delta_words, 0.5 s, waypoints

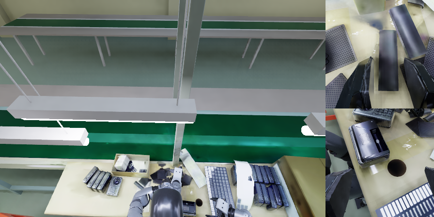R 253 973 210, -74 57 36, 44 1 90, 79. L 96 1058 402, 13 71 69, 98 1 -20, 32. Camera 1073, 0 72 69, 100 0 0

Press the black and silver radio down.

R open 1 L down 2 near 1 tipaway 0 close 5
